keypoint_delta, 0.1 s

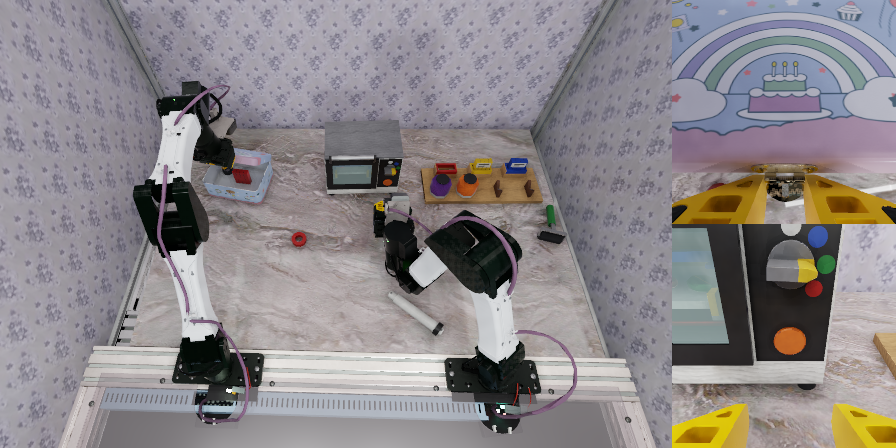R 124 831 572, -2 14 99, 100 0 2, 39. L -317 758 666, 6 96 26, 97 0 -23, 17. Camera 906, -2 85 53, 100 2 0

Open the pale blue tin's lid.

R500500500495500500504500500 L503483512488498506516499500
